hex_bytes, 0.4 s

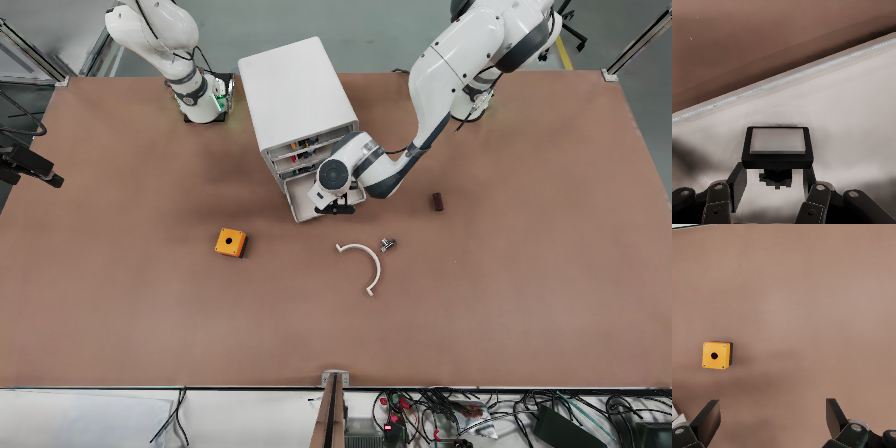R -584 476 259, 1 100 -7, -100 1 9, 85. L -17 889 455, 0 93 36, -100 0 1, 48. Camera 938, -2 94 33, 100 2 0

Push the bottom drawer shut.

8008008008008008000007628055527E38097F76F6
